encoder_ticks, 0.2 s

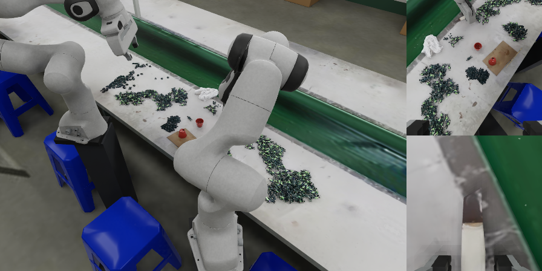R joints -42 44 20 -110 -27 149 26, 533 -90 17, -2 -1 -100, 91 -42 -1, 36. L joints 9 -74 12 -170 9 111 57, 212 237 376, 17 -20 -96, -80 -60 -1, 78. Camera -339 -629 941, 51 46 -73, 67 -74 -1
1574,2553,2271,796,1736,3738,2341,36,2153,1208,2189,115,2155,3313,2701,78

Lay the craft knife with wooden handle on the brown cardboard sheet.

1580,2581,2263,816,1727,3755,2342,38,2153,1208,2189,115,2155,3313,2701,78
